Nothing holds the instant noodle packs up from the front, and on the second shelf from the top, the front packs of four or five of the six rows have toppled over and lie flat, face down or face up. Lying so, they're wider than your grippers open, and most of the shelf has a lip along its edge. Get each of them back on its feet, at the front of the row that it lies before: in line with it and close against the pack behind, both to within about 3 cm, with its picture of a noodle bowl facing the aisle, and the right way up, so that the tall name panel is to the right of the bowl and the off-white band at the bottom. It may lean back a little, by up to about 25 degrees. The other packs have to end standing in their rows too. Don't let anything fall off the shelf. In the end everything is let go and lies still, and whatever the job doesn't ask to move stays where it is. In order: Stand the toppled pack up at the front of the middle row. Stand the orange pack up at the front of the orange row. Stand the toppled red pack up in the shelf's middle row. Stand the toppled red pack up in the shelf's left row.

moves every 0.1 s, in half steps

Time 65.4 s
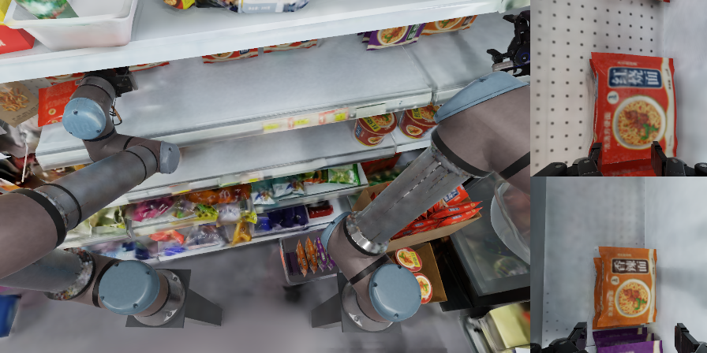C561 R661636447481524595504597476088 L385638423481526595505596474051

L397538309476500495468
L393540311476500495470
L387546312474500495469
L385550316472500495471
L378566344468496492478
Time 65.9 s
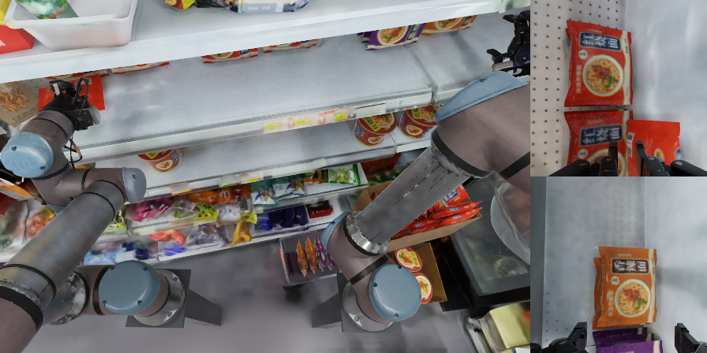C561 R661636447481524595504597476088 L368644395482539590508592462014

L372578370464492492480
L386580410466490492493
L401578443468490492494
L431554471478492495500
L457536486486494495500
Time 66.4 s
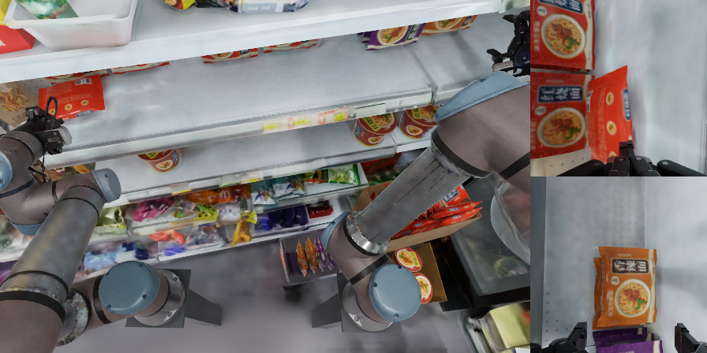C561 R661636447481524595504597476088 L353655382480554582513584448000

L476520495492498498500
L488510497
L494504500
hold
hold
